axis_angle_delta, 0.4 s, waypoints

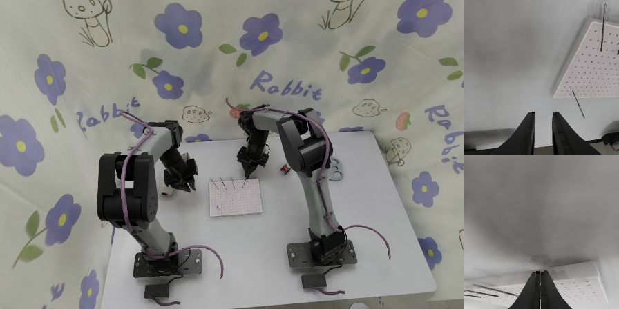R 291 -34 23, -40 22 -89, -43 -90 -3, 0. L 218 160 93, -25 -27 -93, 26 -94 21, 13. Camera -149 37 898, 52 -2 -86, -6 -100 -1

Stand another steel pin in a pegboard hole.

right position: 1.1 1.2 3.6; rotation: 0.14 -0.85 0.51 23.3; gripper: 0.0
left position: 0.0 0.0 0.0; gripper: 1.2
